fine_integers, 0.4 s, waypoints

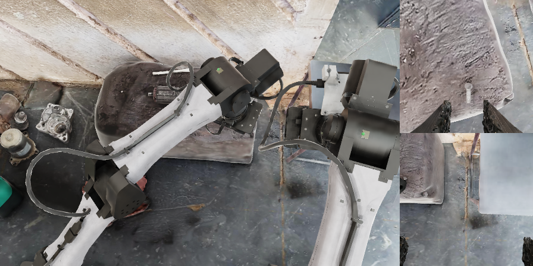R 271 -270 318, 48 2 -88, -1 -100 -2, 94. L 351 -129 178, 26 -11 -96, -36 -93 1, 28. Camera -55 -81 963, 42 3 -91, 7 -100 0
27129,-26993,31847,-30244,164,-7785,9400,35109,-12944,17805,29983,-5629,4236,2841

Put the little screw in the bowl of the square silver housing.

27128,-26993,31849,-30244,165,-7786,9400,35323,-13129,15205,30313,-6058,3640,2826
